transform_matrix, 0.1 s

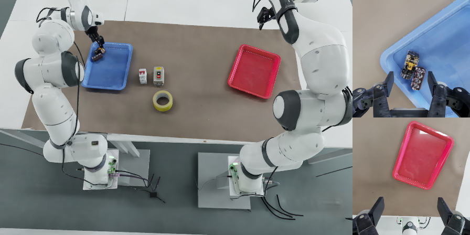R 547 -411 386, -3 -1 -100, 2 -100 1, 88. L 666 486 86, -1 3 -100, -59 -81 -2, 62. Camera -183 -6 1142, 35 0 -94, 4 -100 2
right matrix: 0.999 0.023 -0.027 0.547 0.023 -1.000 -0.010 -0.411 -0.027 0.009 -1.000 0.386; gripper: 0.088
left matrix: 0.805 -0.593 -0.010 0.666 -0.593 -0.805 0.028 0.486 -0.025 -0.017 -1.000 0.086; gripper: 0.062

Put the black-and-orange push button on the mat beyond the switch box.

left matrix: 0.796 -0.606 0.002 0.669 -0.606 -0.796 -0.003 0.485 0.004 0.001 -1.000 0.087
